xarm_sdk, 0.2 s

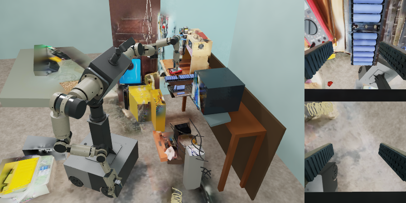R 403 -440 -237, 30 -2 -95, -2 -100 2, 76. L 468 734 134, 0 0 -100, 50 -87 0, 76. Base. Head 0 52. Camera 916 -1200 1127, -28 77 -57, 94 34 0
right.set_servo_cartesian([403.4, -439.7, -237.4, 178.9, -17.6, -0.9])
right.set_gripper_position(850)
left.set_servo_cartesian([467.5, 733.9, 134.2, 179.9, 0.0, 29.9])
left.set_gripper_position(850)
base.move(0.0, 0.0, 0.0)
head.move(0.0, 51.5)

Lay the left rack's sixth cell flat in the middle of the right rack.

right.set_servo_cartesian([403.2, -439.9, -237.4, 178.9, -17.6, -1.0])
left.set_servo_cartesian([467.9, 733.6, 134.2, 179.9, 0.0, 29.9])
base.move(1.6, -6.6, -1.0)
